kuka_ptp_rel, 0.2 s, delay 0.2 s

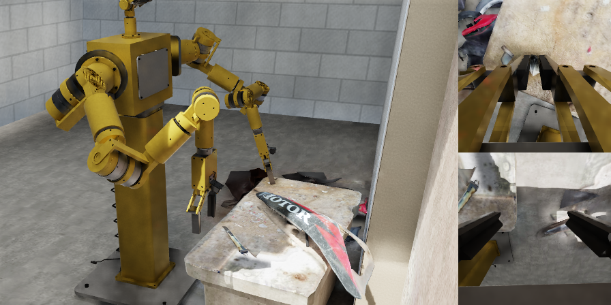R joints -49 40 87 -99 57 136 28, 425 -470 184, -2 0 -100, -2 -100 0, 91. L joints 34 64 -6 -107 -43 97 -113, 415 295 20, 26 9 -96, 34 -94 0, 15. Camera 941 -1677 886, -32 88 -34, 94 34 0

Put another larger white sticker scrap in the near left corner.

L: PTP_REL {A1 0.01, A2 -0.06, A3 -0.02, A4 -0.06, A5 0.01, A6 0.02, A7 0.02}
L: GRIP(45.9)
